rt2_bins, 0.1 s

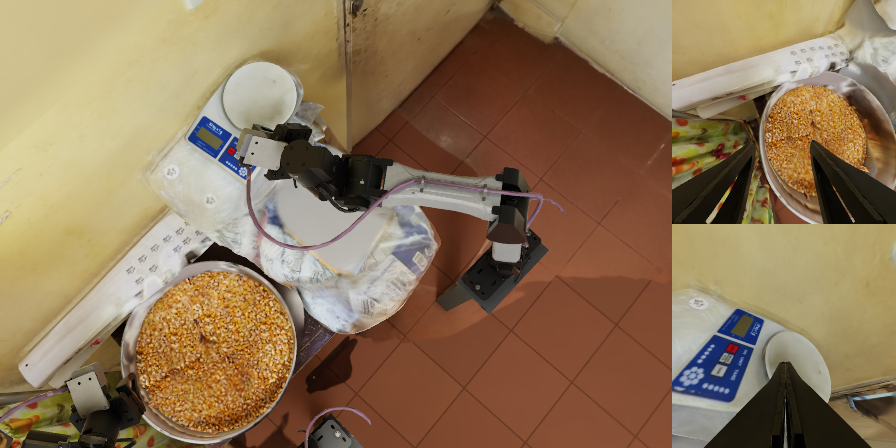R 491 -70 370, 96 3 -29, 21 -76 61, 0. L 360 435 239, 53 -36 -77, -40 -90 14, 54. Camera 91 108 1303, 18 -16 -97, -70 -71 -2

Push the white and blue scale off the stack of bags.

0 133 110 128 140 133 135 255 128 128 128 128 128 128 101
